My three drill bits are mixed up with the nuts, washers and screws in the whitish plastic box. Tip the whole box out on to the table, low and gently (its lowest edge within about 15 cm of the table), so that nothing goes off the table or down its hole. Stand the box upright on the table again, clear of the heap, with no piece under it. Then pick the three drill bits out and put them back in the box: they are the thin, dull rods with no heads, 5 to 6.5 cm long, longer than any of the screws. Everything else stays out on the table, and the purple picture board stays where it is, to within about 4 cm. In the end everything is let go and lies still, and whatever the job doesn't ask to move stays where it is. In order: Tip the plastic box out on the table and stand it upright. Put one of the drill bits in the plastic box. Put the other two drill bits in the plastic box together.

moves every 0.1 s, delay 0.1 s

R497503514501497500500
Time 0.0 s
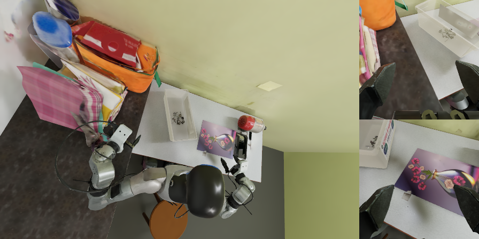C568 R629673240487558580599501515083e613666174 L494657271549560564581496442082e471649207

R494506527501493500500
R489510547501489500495
R486515559500486501495
R481517567498489501494
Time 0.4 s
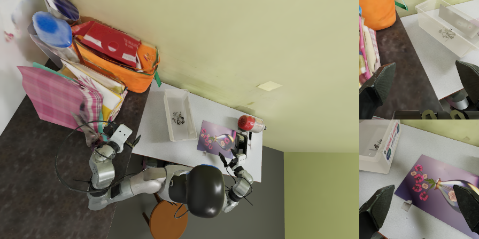C568 R626674251479556580597501525080e618667182 L494657271549560564581496442082e471649207

R479519567496492500500
R474519566491498499493
R472519564487503497495
R468518561483509496492
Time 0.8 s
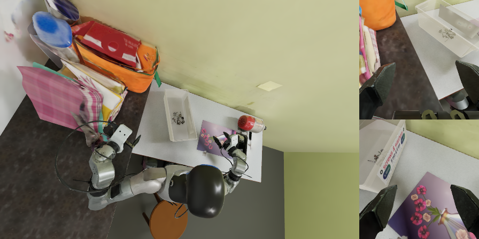C568 R617678280472558576594502533072e624667209 L494657271549560564581496442082e471649207

R466520558480514495494
R462518554479516494491
R453516549479513496494
R444515541485508498491
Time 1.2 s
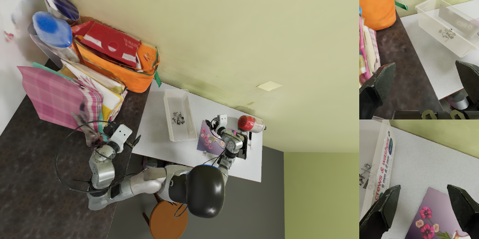C568 R606682299487572568599501517063e618663234 L494657271549560564581496442082e471649207

R446512535491505497493
R454507526498501497492
R462500522503498497500
R475496515505497497500e491493507
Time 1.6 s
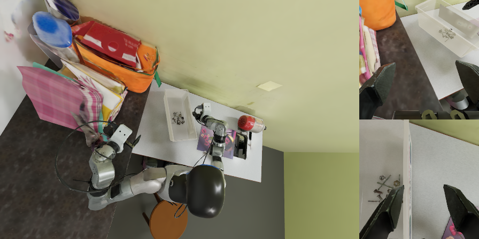C568 R587688309490581558599503513053e604659248 L494657271549560564581496442082e471649207

R479492512506496498500e497492505
R487490508505497499500
R489489506504497500500
R494487506504498500500
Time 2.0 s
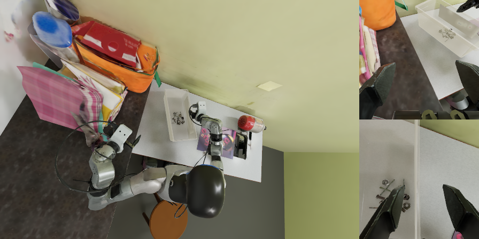C568 R583690311491580559599500514052e602659249 L494657271549560564581496442082e471649207

R495486505504499500500
R495486505504499500500
R494486505504498500500
R495490504503498501500
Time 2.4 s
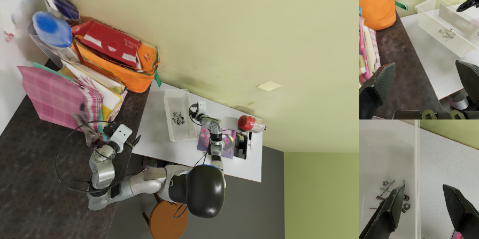C568 R582689312492579560599500514052e602658249 L494657271549560564581496442082e471649207

R497494502
R499497501
R500498501
hold
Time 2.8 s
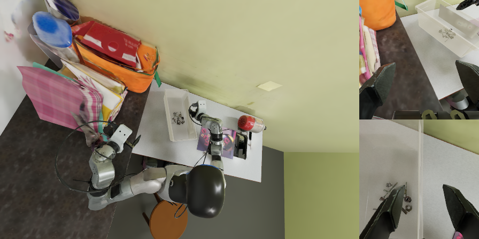C568 R581687313490578562599500516052e602658250 L494657271549560564581496442082e471649207

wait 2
R499505503500500500491
R497510505500500500491
R497516506500501499494
R497518506
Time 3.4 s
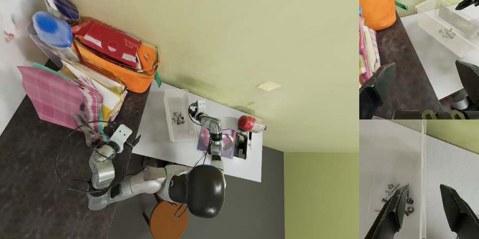C568 R580688314488578562599502516043e602658250 L494657271549560564581496442082e471649207

R498517505
R501517504499501498492
R501517504499500498492
R501517504499500499495
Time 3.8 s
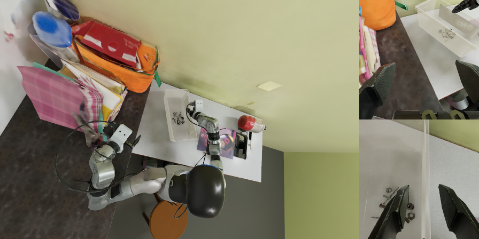C568 R578692316489577562599501516038e600658250 L494657271549560564581496442082e471649207

R502515503
R502512502500501499495
R501511502500500498495
R501509501499500498467
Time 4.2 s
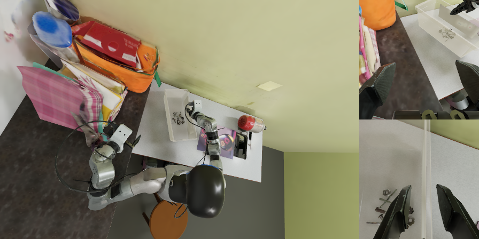C568 R578696317489577563599502516032e600659250 L494657271549560564581496442082e471649207

R502507500499500498469
R502503500500500499482
R502502499500501499491
R502502499500500499491
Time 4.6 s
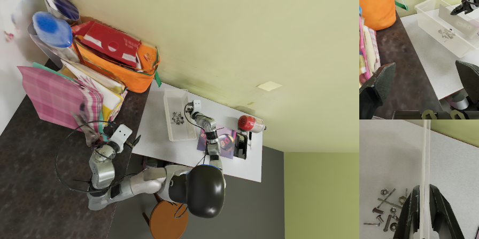C568 R578697317489578562599502516010e599659250 L494657271549560564581496442082e471649207

R502502499500501499491
R502497496
R502492493
R502492494
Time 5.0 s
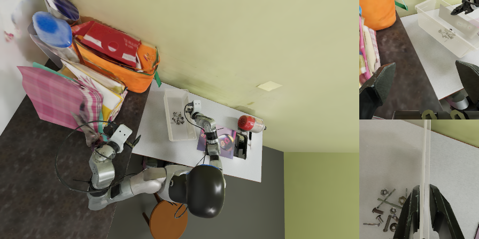C568 R579697317490577563599500515010e599660250 L494657271549560564581496442082e471649207

R501490493
R499487492
R498484491
R497486495
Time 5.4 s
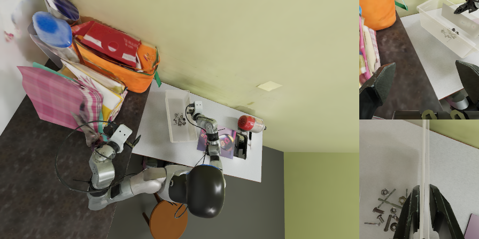C568 R580694314493578562599498514010e601660249 L494657271549560564581496442082e471649207

R496491499
R497495500
R497496501
R496496501
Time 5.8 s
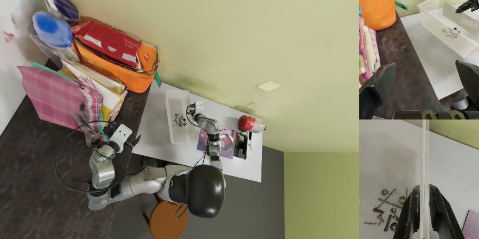C568 R580692313493578562599498514010e601660249 L494657271549560564581496442082e471649207

R497496501
R497496501
R497497501
R498497501
R499498501
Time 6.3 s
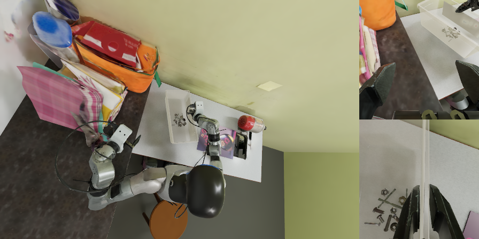C568 R580692313491578562599500515010e601660249 L494657271549560564581496442082e471649207

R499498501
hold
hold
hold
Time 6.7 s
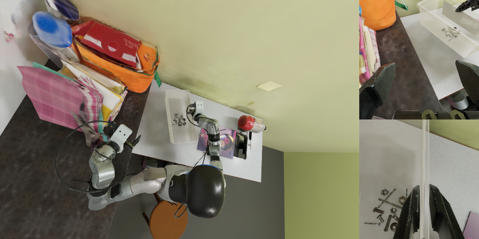C568 R579691313491578562599500515010e601660249 L494657271549560564581496442082e471649207

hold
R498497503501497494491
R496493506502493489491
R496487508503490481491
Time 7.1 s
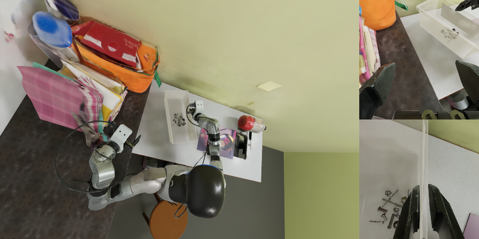C568 R578689315490576564598498518005e601658250 L494657271549560564581496442082e471649207

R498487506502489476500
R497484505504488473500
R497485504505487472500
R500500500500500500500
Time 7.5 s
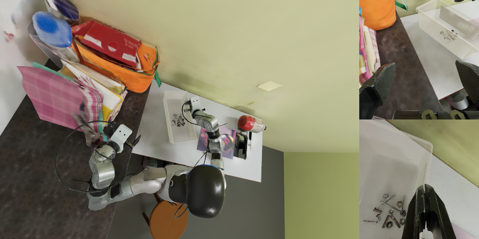C568 R574680318497573569591474532000e597651253 L494657271549560564581496442082e471649207

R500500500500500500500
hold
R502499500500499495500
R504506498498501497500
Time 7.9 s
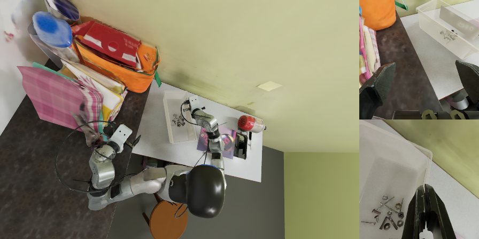C568 R572678319496571570590472533000e596649254 L494657271549560564581496442082e471649207

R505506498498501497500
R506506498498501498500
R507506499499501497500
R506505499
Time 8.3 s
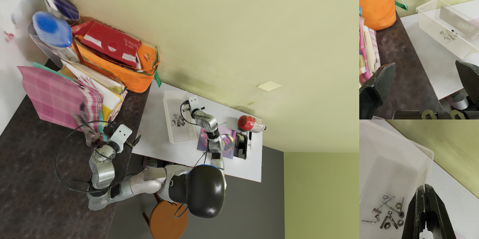C568 R572678319496571570590472534000e596649254 L494657271549560564581496442082e471649207

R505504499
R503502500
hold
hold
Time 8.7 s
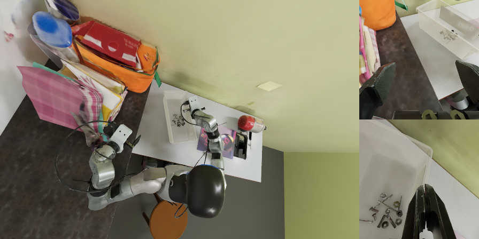C568 R573679318498572570589470534000e597649254 L494657271549560564581496442082e471649207

hold
hold
R504505495498504504514
R507509490496507508513
R509514483493510514530
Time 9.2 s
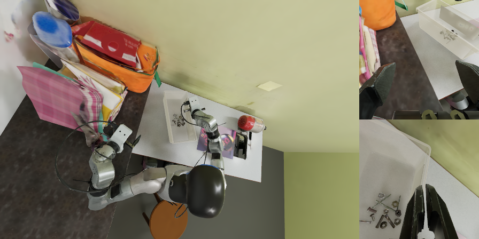C568 R576681317500573568591472529012e597652253 L494657271549560564581496442082e471649207

R509514480493511517521
R508512481493510517525
R506508484495508515515e513513490
R502504490497505511513e512506493
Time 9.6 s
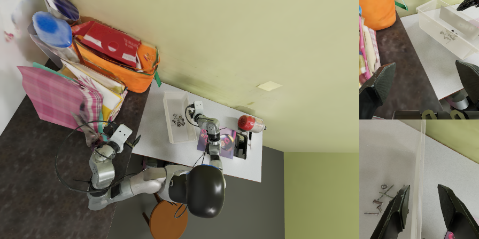C568 R580687311497578563598488519041e600659250 L494657271549560564581496442082e471649207

R499503492498503508506
R493502495499500505500
R496500498500500503500
R496498500
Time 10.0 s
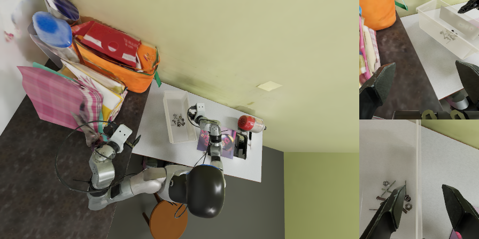C568 R581689309495579561599496514049e603660248 L494657271549560564581496442082e471649207

R497498500
R497498499
R496498499
R497499499
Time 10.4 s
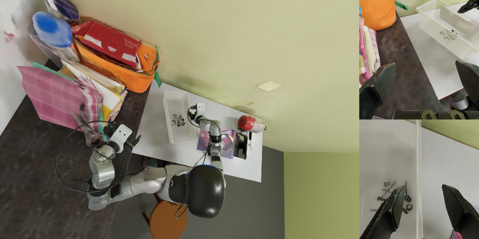C568 R581688309494579561599497514049e603660248 L494657271549560564581496442082e471649207

hold
hold
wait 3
R499505503499499500493
R499510506499499500493
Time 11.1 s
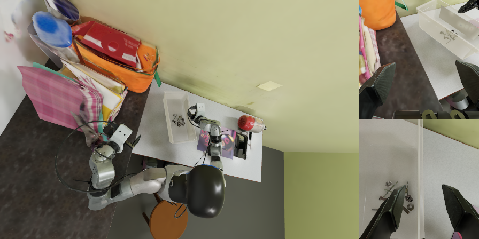C568 R580688309492579561599498515048e603661248 L494657271549560564581496442082e471649207

R501515508500499499495
R503515509
R502513509
R503514507500500498491
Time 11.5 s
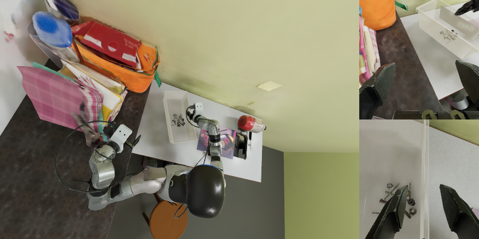C568 R579692311489579560599500517043e603660248 L494657271549560564581496442082e471649207

R502513506500500498491
R502512506500500498495
R503510506
R502508505501500498495
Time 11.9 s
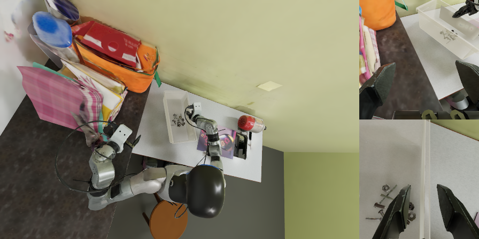C568 R579697312489580560599500517035e602661248 L494657271549560564581496442082e471649207

R502506505501500498495
R502503504501500498467
R503503502500501498469
R502499502501501498483
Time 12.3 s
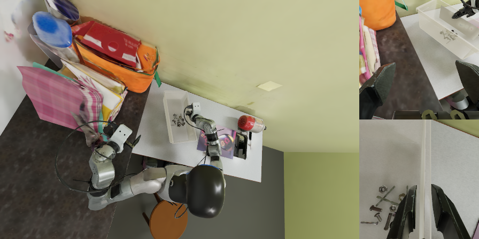C568 R578699313489580560598500517014e601661248 L494657271549560564581496442082e471649207

R504499502501501498491
R504499502501501498491
R504499502501501498491
R504494501
R504488500
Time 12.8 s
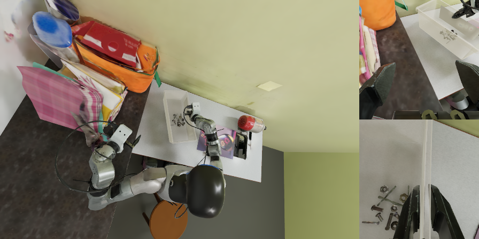C568 R578699313489580560598500517010e601661248 L494657271549560564581496442082e471649207

R503483498
R501481497
R498483497
R495487499501498503491
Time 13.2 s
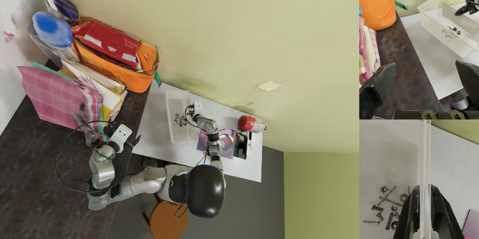C568 R581696312495580560599495515010e602660249 L494657271549560564581496442082e471649207

R494490501501498503491
R494492502501498503491
R494494502501499503491
R495495501501499503491
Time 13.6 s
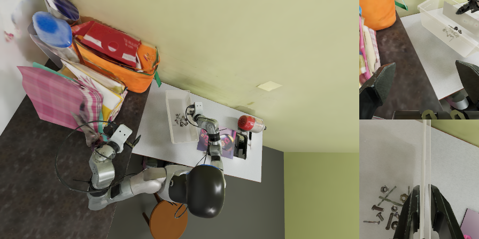C568 R581694312494580560599495516010e602659249 L494657271549560564581496442082e471649207

R495495501
R495496501
R497497501
R498497501
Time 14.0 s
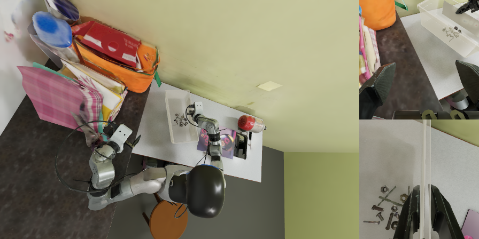C568 R580694312493580560599497516010e602659249 L494657271549560564581496442082e471649207

R499498501
hold
hold
hold
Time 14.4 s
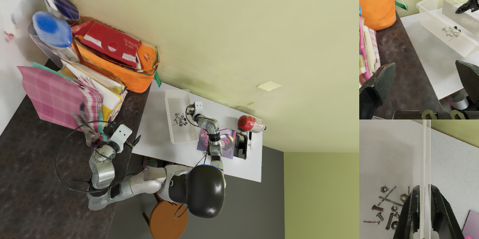C568 R580693312492579560599498517010e602659249 L494657271549560564581496442082e471649207

hold
R498494503502497496491
R495489506504494491491
R495481507506489484491
R496479506505487479491
R496478504506485476491
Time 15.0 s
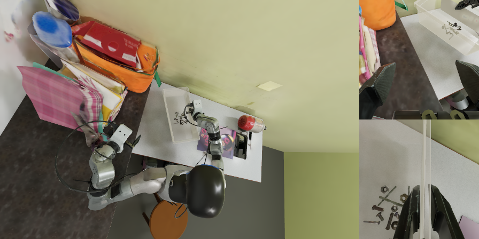C568 R577687315493576564596488525010e601655251 L494657271549560564581496442082e471649207

R497479503507485475491
R497481501508485475491
R497481500510486475491
R496483498512486476491
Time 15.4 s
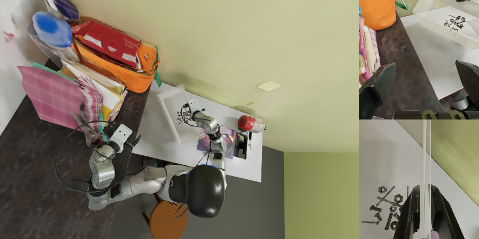C568 R574678316499571571582461541010e600648253 L494657271549560564581496442082e471649207

R496484497513486476491
R496485495514485477491e508488498
R497486494516485478491e510489497
R496490491517485480491
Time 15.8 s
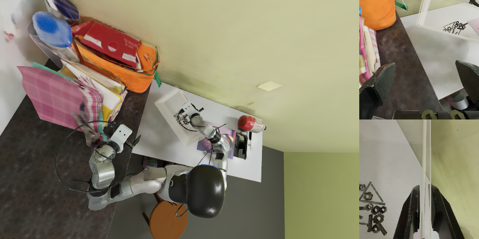C568 R571672314501559581560435547010e601644253 L494657271549560564581496442082e471649207

R492494488516484482491
R495493488519483483491
R500494488520483484491
R501497485521482487491
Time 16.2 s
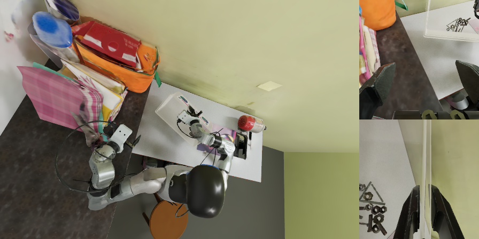C568 R568670309493545589534417545010e607642251 L494657271549560564581496442082e471649207

R500497483521481488491
R501499481522480490491
R501500480523480491491
R502501479524481492491
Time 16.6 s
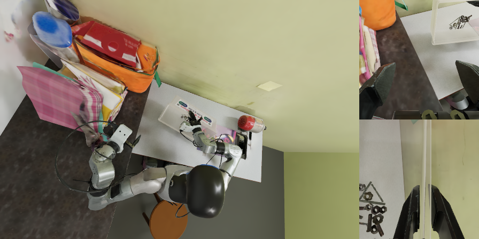C568 R569671302473526593511405529010e616642244 L494657271549560564581496442082e471649207

R502501478525482492491
R502496480525485493491
R503492482524488494491
R502490486521492496491
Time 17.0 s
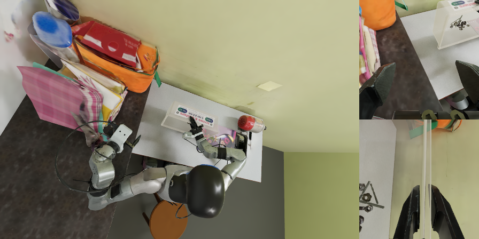C568 R570672295459509591501400510010e621642240 L494657271549560564581496442082e471649207

R502491488519495497491
R501493492517498497491
R501493495516500497491
R503494500515501497491
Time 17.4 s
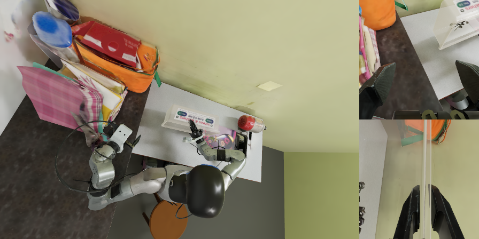C568 R568671291452494587498400492010e622644239 L494657271549560564581496442082e471649207

R505494502514501497491
R505495505514501497491
R504495507514501497491
R504496509514501497491
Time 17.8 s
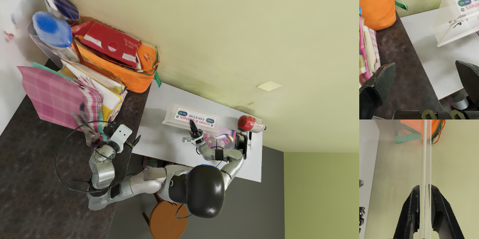C568 R569670291452487587496402483010e621646239 L494657271549560564581496442082e471649207

R505496510514501497491
R505496510513500498491
R504496510513500498491
R504497510514500497491e497513500
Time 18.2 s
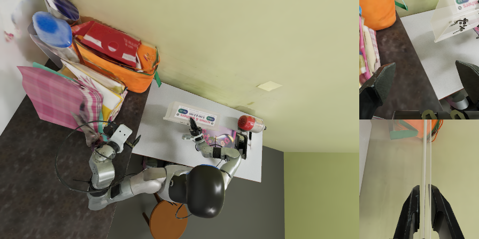C568 R570670295452479585494404473010e619649241 L494657271549560564581496442082e471649207

R504497509514501497491e496514500
R504497508514501497491
R503497506513501497491
R503499502514500497491
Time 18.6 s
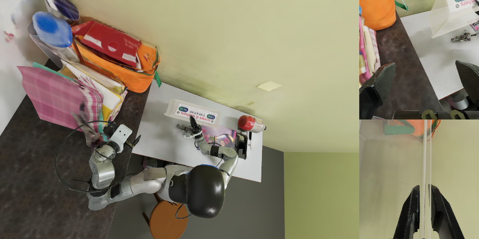C568 R570671298451470582492408461010e617653241 L494657271549560564581496442082e471649207

R503500499514501497491
R502501495516501497491
R501502492517501496491
R501502490517501496491
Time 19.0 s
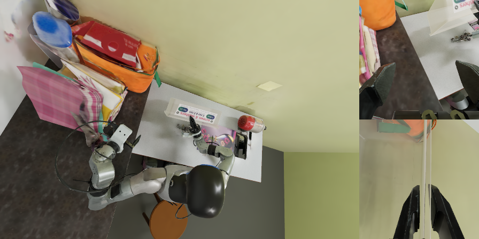C568 R570672297450462578491413451010e615657241 L494657271549560564581496442082e471649207

R501502488516501496491
R502501491511501497491
R502499495507501497491
R502498497505501498491
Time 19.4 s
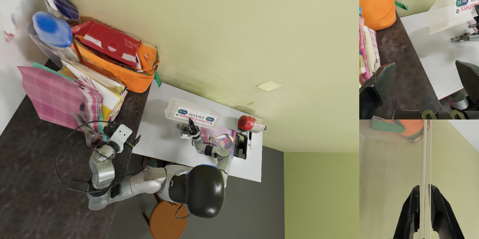C568 R570673295450454573489420441010e614661241 L494657271549560564581496442082e471649207

R501499498504501498491
R501499497504500498491
R501499497504500498491
R501499498503500499491
